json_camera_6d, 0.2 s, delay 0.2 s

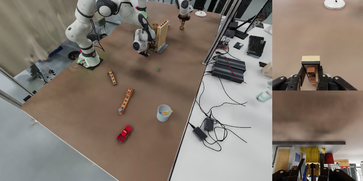R 176 -481 1324, 49 -29 82, -83 -44 34, 35. L 574 -847 1477, 34 -11 93, 89 37 -28, 31. Camera 850, -1 -58 -82
{"right": {"position": [0.176, -0.481, 1.324], "rotation": [-0.262, 0.846, 0.464, -0.829, -0.444, 0.340], "gripper": 0.035}, "left": {"position": [0.574, -0.847, 1.477], "rotation": [0.316, -0.923, -0.221, 0.886, 0.370, -0.280], "gripper": 0.031}}

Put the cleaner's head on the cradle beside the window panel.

{"right": {"position": [0.157, -0.467, 1.292], "rotation": [-0.265, 0.845, 0.464, -0.828, -0.446, 0.340], "gripper": 0.035}, "left": {"position": [0.574, -0.847, 1.477], "rotation": [0.316, -0.923, -0.221, 0.886, 0.370, -0.279], "gripper": 0.000}}
